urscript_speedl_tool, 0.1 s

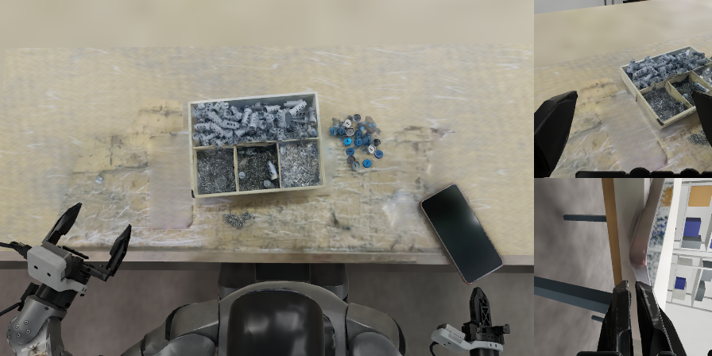R 386 852 -123, 11 35 93, 8 -93 35, 5. L -273 633 15, 37 29 88, 92 -3 -38, 82. Camera 860, -3 99 13, 100 3 0

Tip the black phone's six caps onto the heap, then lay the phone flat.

speedl(in_tool([0.001, 0.027, 0.030, 0.40, 0.01, 0.09]), a=5) # right
rq_move(249) # right
speedl(in_tool([0.000, 0.000, 0.000, 0.00, 0.00, 0.00]), a=5) # left
rq_move(0) # left
